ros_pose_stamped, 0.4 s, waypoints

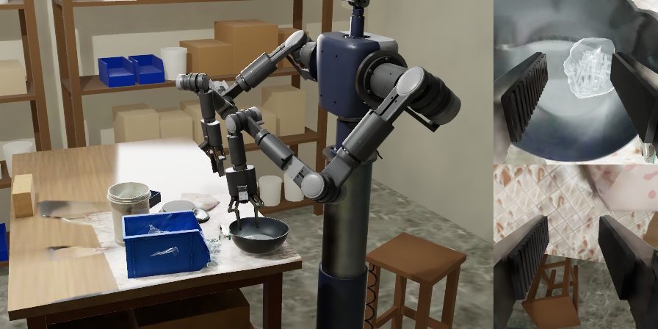R 403 -229 154, -15 -1 -99, 18 -98 -2, 38. L 405 103 90, -13 6 -99, 94 -32 -14, 47. Camera 973 1687 908, -31 -89 -34, -94 33 0
right_pose: {position: {x: 0.4035, y: -0.2292, z: 0.1540}, orientation: {x: -0.993, y: -0.093, z: 0.073, w: 0.002}}
right_gripper: {position: 0.0376}
left_pose: {position: {x: 0.4055, y: 0.1033, z: 0.0902}, orientation: {x: -0.812, y: -0.580, z: 0.036, w: 0.062}}
left_gripper: {position: 0.0468}

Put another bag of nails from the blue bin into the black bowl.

right_pose: {position: {x: 0.4037, y: -0.2292, z: 0.1541}, orientation: {x: -0.993, y: -0.093, z: 0.073, w: 0.001}}
right_gripper: {position: 0.0395}
left_pose: {position: {x: 0.5540, y: 0.0717, z: 0.1004}, orientation: {x: -0.778, y: -0.627, z: 0.029, w: -0.027}}
left_gripper: {position: 0.0486}
